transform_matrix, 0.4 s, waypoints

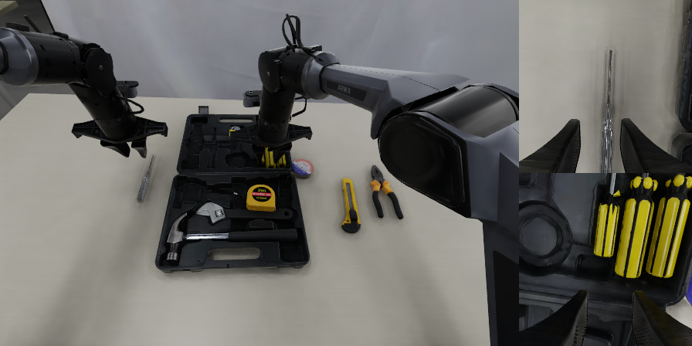R 426 -60 64, 12 3 -99, 16 -99 -1, 29. L 417 224 81, 22 3 -98, 9 -100 -1, 27. Camera 17 -23 472, 66 -3 -75, 0 -100 4
right matrix: 0.979 0.160 0.123 0.426 0.157 -0.987 0.034 -0.060 0.127 -0.014 -0.992 0.064; gripper: 0.029
left matrix: 0.972 0.087 0.219 0.417 0.082 -0.996 0.031 0.224 0.221 -0.012 -0.975 0.081; gripper: 0.027

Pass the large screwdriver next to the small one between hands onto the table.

right matrix: 0.987 0.066 0.147 0.441 0.066 -0.998 0.008 -0.068 0.148 0.001 -0.989 0.064
left matrix: 0.971 0.088 0.220 0.417 0.084 -0.996 0.030 0.224 0.222 -0.011 -0.975 0.081
